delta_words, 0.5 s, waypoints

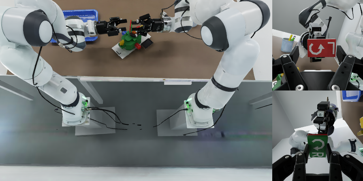R -7 796 646, -97 -16 -18, -10 96 -27, 39. L -49 795 654, 99 -16 2, -3 -26 -96, 74. Camera 1001, 1 95 31, 100 -1 0

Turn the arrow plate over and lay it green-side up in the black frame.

R right 2 up 11 cw 1 tipright 2 close 39 L left 60 down 7 tipnear 7 ccw 3 tipleft 13 close 1
